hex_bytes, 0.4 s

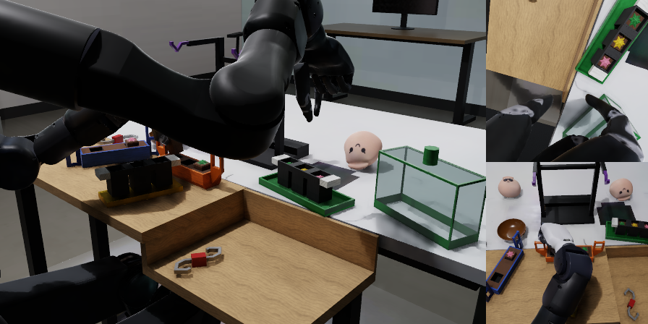R 116 219 832, 1 100 -1, 42 0 91, 35, tips -3 93 169, -5 146 186, -15 93 120, -33 96 122, -55 97 119. L -161 342 1082, -13 92 36, 68 -18 71, 26, tips -1 110 159, 0 160 167, 8 104 106, 27 105 107, 46 109 110. Camera 418, 0 34 94, 100 1 0

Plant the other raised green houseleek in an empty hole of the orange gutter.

80080080080080080088F8008008008008008008008008008008008008008008007EB7FA7F78017F880ED2C800800800800800800800800800800800800800800800
